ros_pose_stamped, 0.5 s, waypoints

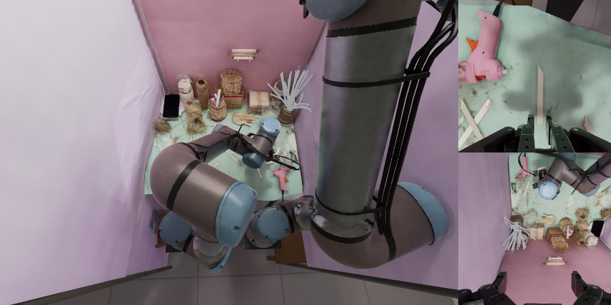R 384 -233 724, 48 0 -88, 1 100 1, 88. L 324 -180 49, 0 0 -100, -22 98 0, 18. Camera -91 3 999, 44 -4 -90, -3 -100 2
right_pose: {position: {x: 0.3845, y: -0.2330, z: 0.7241}, orientation: {x: 0.008, y: 0.969, z: 0.003, w: 0.248}}
right_gripper: {position: 0.0876}
left_pose: {position: {x: 0.3239, y: -0.1797, z: 0.0489}, orientation: {x: 0.108, y: -0.994, z: -0.001, w: 0.001}}
left_gripper: {position: 0.0180}

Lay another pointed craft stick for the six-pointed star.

left_pose: {position: {x: 0.3018, y: -0.1827, z: 0.0140}, orientation: {x: 0.109, y: -0.994, z: -0.001, w: 0.001}}
left_gripper: {position: 0.0175}
